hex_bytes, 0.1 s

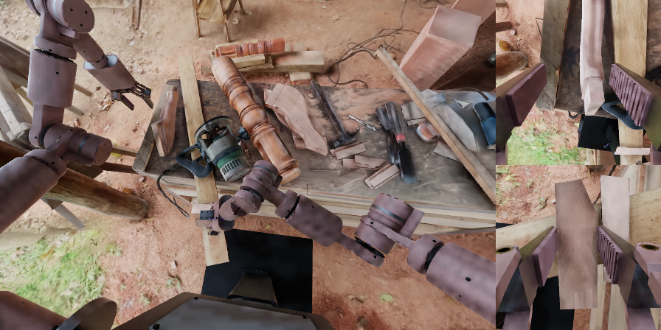R -172 692 91, -44 90 1, 0 -1 100, 36. L -403 537 457, -1 100 7, 100 0 5, 61. Camera 740, -6 92 39, 100 7 0

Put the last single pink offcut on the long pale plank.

8067F582D800800800AF88008008008008008003CF
